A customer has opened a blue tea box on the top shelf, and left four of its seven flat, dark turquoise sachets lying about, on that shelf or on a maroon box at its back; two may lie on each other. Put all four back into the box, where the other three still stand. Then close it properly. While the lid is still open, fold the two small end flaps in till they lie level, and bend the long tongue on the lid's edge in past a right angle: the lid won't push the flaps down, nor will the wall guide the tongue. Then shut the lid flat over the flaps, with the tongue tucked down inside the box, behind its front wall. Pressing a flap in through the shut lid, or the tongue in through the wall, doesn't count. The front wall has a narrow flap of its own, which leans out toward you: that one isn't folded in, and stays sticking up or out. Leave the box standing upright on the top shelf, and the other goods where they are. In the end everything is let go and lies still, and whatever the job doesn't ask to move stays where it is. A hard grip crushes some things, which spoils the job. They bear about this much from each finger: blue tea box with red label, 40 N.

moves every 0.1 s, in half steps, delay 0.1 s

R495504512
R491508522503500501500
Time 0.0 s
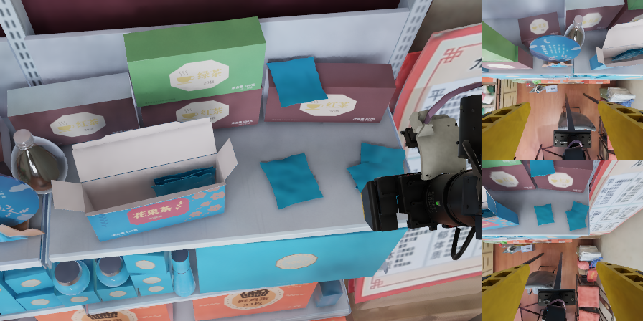C559 R563649322494589545599499515095 L417649303493589546599500516094

R483518549507500501500
R474526572510498502500
R473526575511498503500
R475524583515500503500
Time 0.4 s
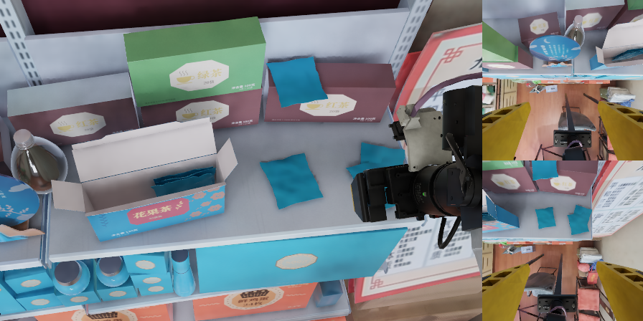C559 R561653328492589546599500517095 L417649303493589546599500516094

R474520585517502503500
R471520589518500504500
R470522594518500504500
R471524596518502504500
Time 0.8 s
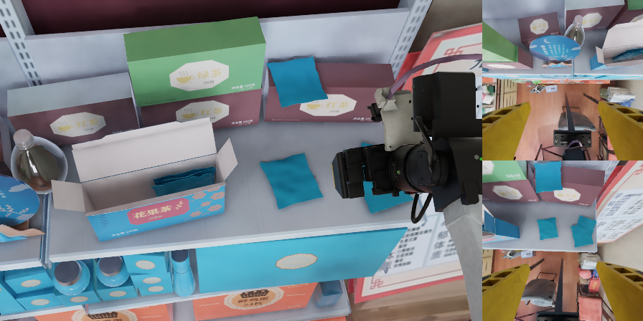C559 R556658339491586550598500518095 L417649303493589546599500516094

R468522595520502503500
R468520595520500503500
R468520595520500503500
R470520594520500503500
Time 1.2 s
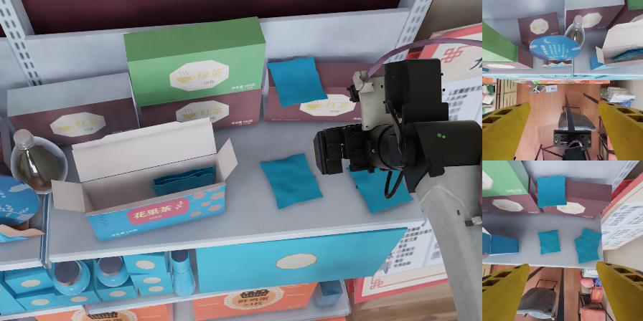C559 R552663352489583555598500519095 L417649303493589546599500516094

R468520595520500503500
R468516595520500503500
R468512595520500503500
R465506599522500504500
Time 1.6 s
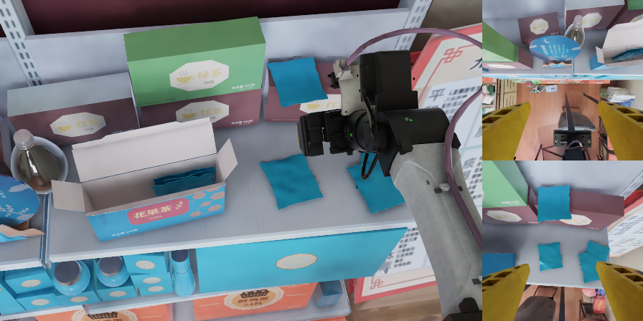C559 R547671364488580558598500520095 L417649303493589546599500516094

R466500601525500505500
R466496596525500505500
R476490575521500505500
R479488565518502504500
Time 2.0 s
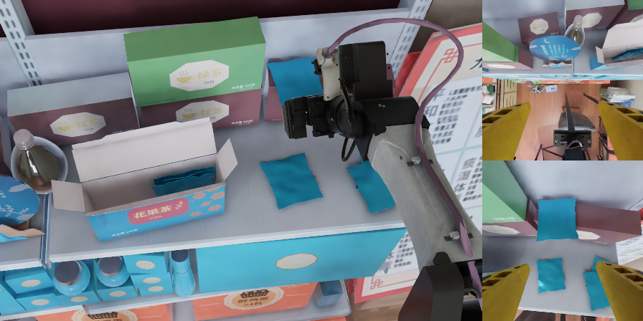C559 R543676377486577563598500521095 L417649303493589546599500516094

R480486557517500503500
R479486556517500503500
R481492550514500502500
R483492542513500503500
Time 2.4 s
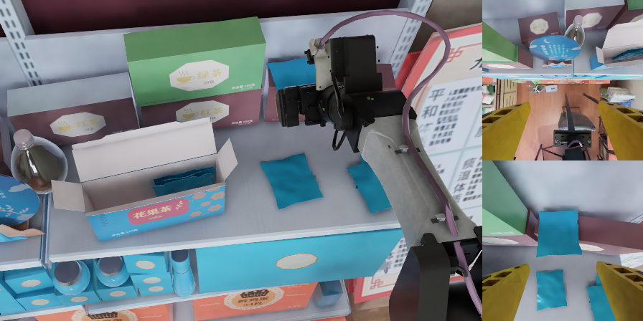C559 R541677383486573566598500521095 L417649303493589546599500516094

R486490539511500503500
R487488536511500503500
R486488534511500503500
R485490532510500502500
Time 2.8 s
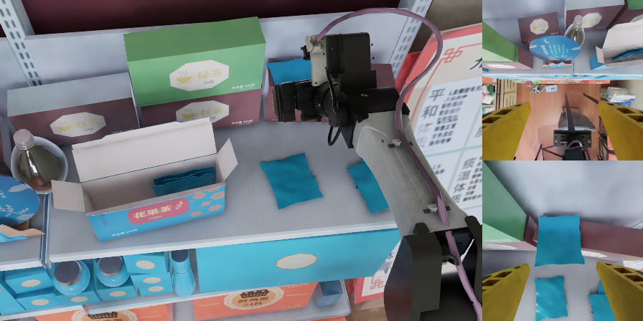C559 R540678387485572568598500521095 L417649303493589546599500516094

R484490531510500502500
R487488527510500502500
R489488522508500503500
R492486520508502503500
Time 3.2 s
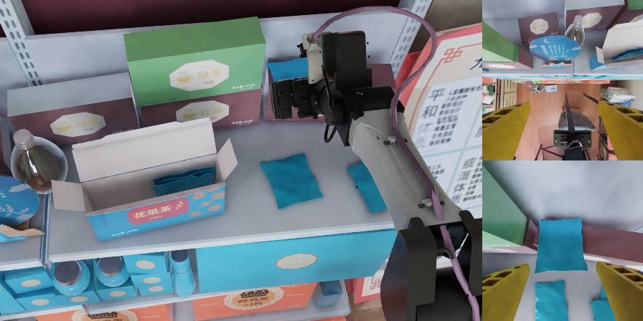C559 R539679389485571568598500522095 L417649303493589546599500516094

R493486517508502503500
R493486517507500501500
R493488517505500502500
R494490514
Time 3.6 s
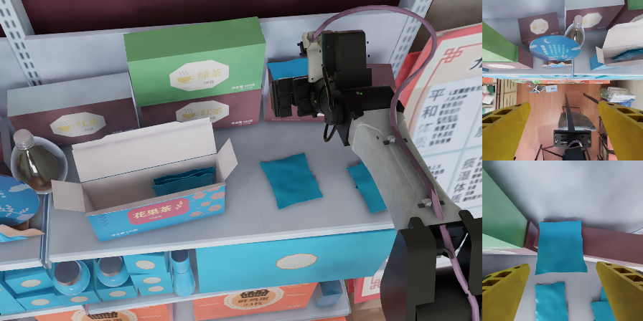C559 R539678390485570570598500521095 L417649303493589546599500516094

R496494509
R496498502
hold
hold
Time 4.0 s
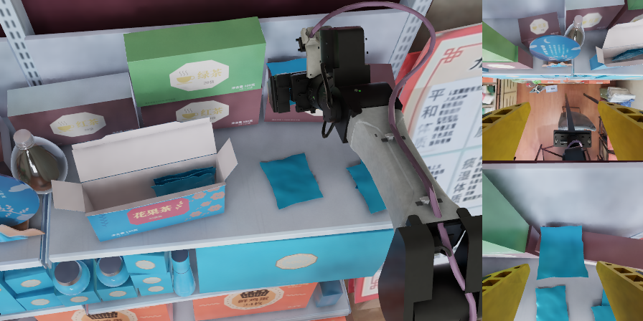C559 R538677391485569571598500521095 L417649303493589546599500516094

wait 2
R500504504
R498508510
R494516519
R491520522
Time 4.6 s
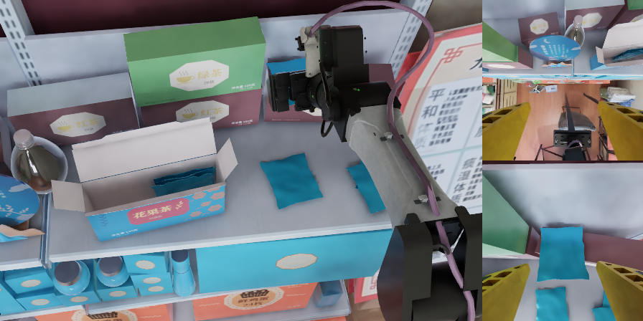C559 R538677392484569571598500521095 L417649303493589546599500516094

R491520522
R493516517
R497512511
R498510505
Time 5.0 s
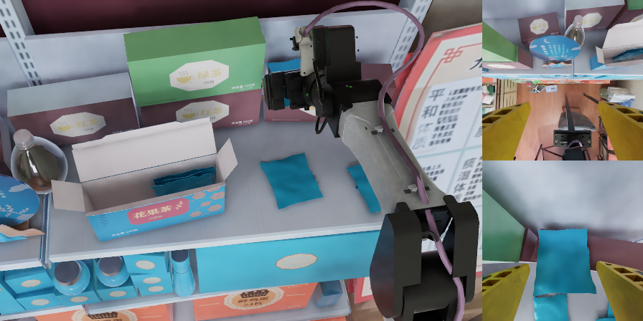C559 R536681396485570570598500521095 L417649303493589546599500516094

R499512503
R500518500
R499524498
R500528496
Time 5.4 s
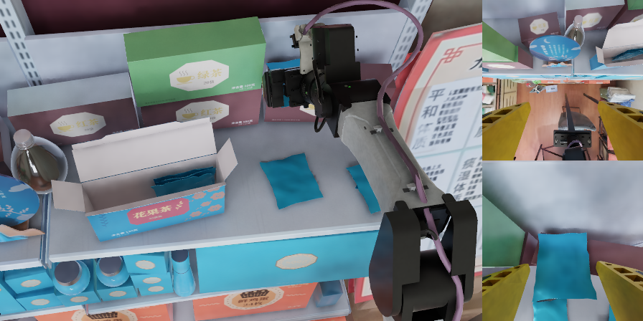C559 R536681397484568572598500521095 L417649303493589546599500516094

R501528493
R500526491
R502526490
R502524490
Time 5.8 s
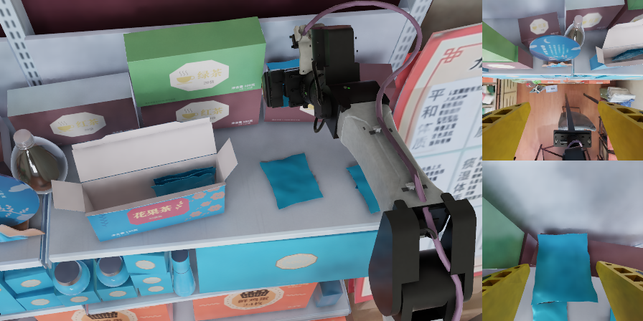C559 R536681397484567572598500521095 L417649303493589546599500516094

R502524490
R501518493
R500510496
R501506497
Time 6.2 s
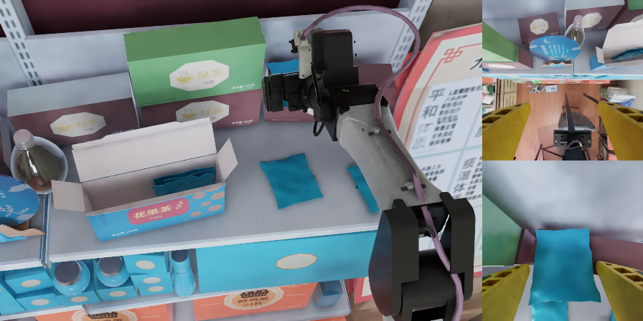C559 R536684397485569571598500521095 L417649303493589546599500516094

R501506497
R501504497
R501504497
R501504497
R501504497
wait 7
R499502498500500500495
R499502498500500500495
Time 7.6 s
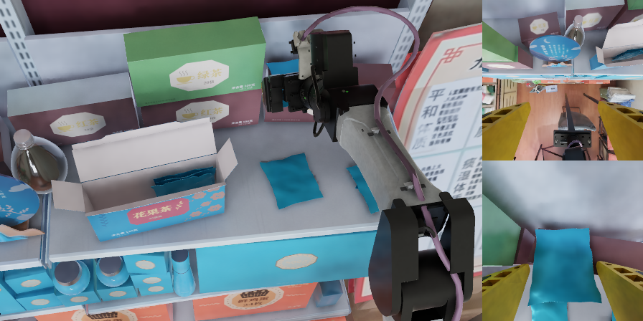C559 R536684397485569571598500521094 L417649303493589546599500516094

R499500498500500500494
R498500496498500501494
R498500496498500501494
R496500497498498501494
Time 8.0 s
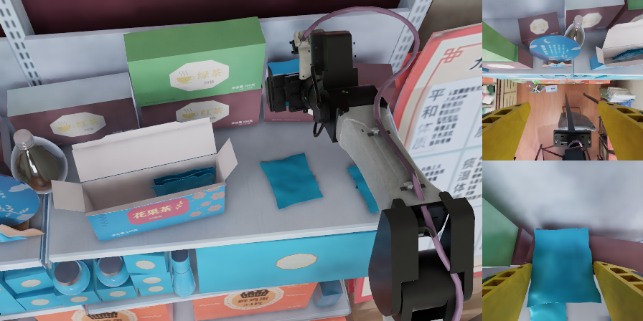C559 R537684397486568572598499520086 L417649303493589546599500516094

R496500497498498501494
R496500497498500501494
R498500496498500501494
R498500496498500501495
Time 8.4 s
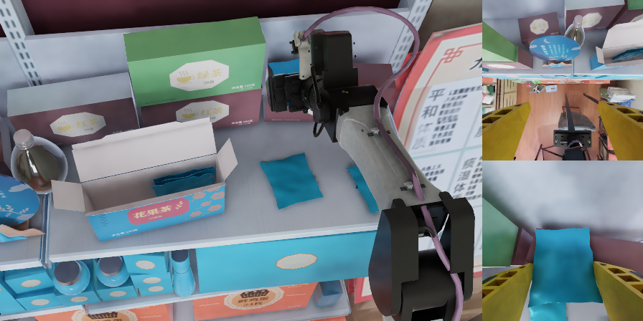C559 R537684397486568572598499520083 L417649303493589546599500516094

R498500496498500501495
R498492492498500501507 L505500504501502497500
R499482489 L509500509502504495500
R504460473501498502500 L522500520502510486500
R510438459503496501500 L534502532504516478500
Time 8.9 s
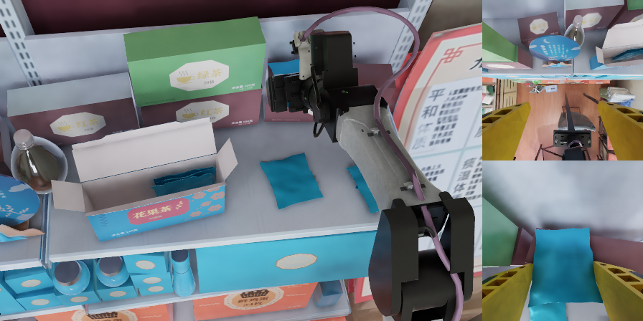C559 R537684396486569571598499520083 L418649303494589546599499515094

R525430440511488503500 L544498538506520472500
R540424432520484503500 L550494540508522471500
R543420444530480505500 L549488538509520473500
R535404455541476506500 L554488540510522470500
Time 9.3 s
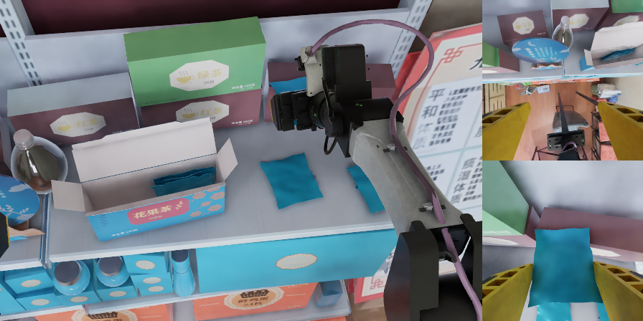C559 R539683383480573566597503525083 L422651308507589546599487509094

R515398459551470508500 L557490541510524468500
R500404469548472507500 L550490535509522473500
R477398473551468508500 L550488537510522472500
R463394476553468507500 L552484541512524471500
